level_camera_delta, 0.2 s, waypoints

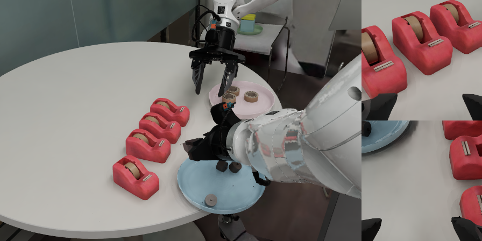R 71 476 821, -21 71 -67, -92 9 39, 48. L 31 493 643, -50 50 70, 81 0 58, 47. Camera 562, 0 57 82, 100 0 0

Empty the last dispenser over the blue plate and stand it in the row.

R540510500498487503499 L480500470499492500499
